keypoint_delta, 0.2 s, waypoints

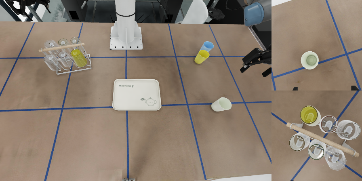R -452 382 566, 0 99 11, -80 7 -59, 88. L 525 394 270, -1 98 -20, -97 3 24, 88. Camera 704, 4 91 41, 100 -5 0

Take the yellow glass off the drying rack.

L379494487498499505501504518
